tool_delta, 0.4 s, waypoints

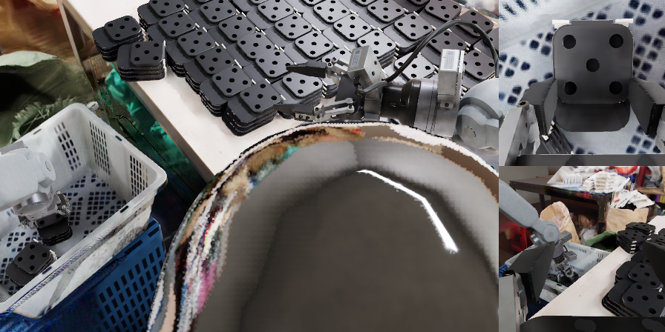R 51 660 612, -96 11 27, 27 0 96, 78. L -417 1108 649, -13 95 28, 90 0 43, 56. Camera 827, 0 81 58, 100 0 0

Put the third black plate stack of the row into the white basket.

R500500500500500500501 L499500501500500499516
